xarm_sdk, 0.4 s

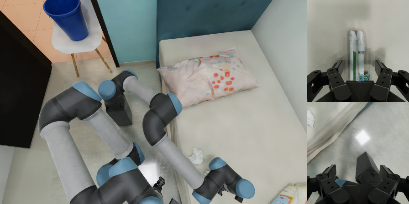R 219 -336 764, 2 1 -100, -66 -75 -2, 85. L 619 -371 472, 0 1 -100, -67 -74 -1, 62. Camera 235 -224 1492, 5 39 -92, 99 -13 0
right.set_servo_cartesian([218.6, -336.2, 764.5, -179.0, -0.5, -41.2])
right.set_gripper_position(849)
left.set_servo_cartesian([619.2, -371.0, 472.2, -179.6, 0.5, -42.0])
left.set_gripper_position(618)

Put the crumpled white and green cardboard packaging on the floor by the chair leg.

left.set_servo_cartesian([622.9, -369.8, 469.0, -179.8, 0.1, -42.0])
left.set_gripper_position(377)
